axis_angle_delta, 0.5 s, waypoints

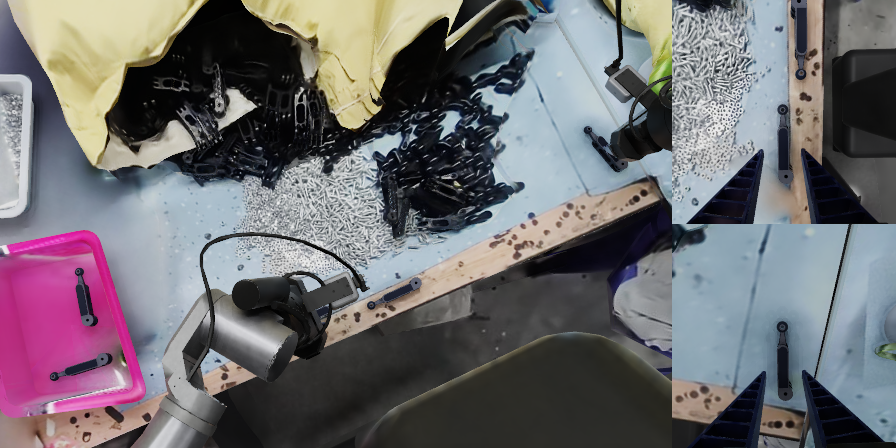R 306 -547 59, 25 5 -97, 21 -98 0, 38. L 257 30 62, 0 -37 -93, -100 0 0, 40. Camera 185 28 1095, 18 -8 -98, -42 -91 0

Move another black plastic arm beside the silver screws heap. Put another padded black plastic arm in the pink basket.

right position: 0.0 0.0 -0.7; rotation: 0.66 -0.22 -0.72 0.4; gripper: 3.8
left position: 0.0 0.0 -0.7; rotation: 0.21 0.70 0.68 0.1; gripper: 4.0
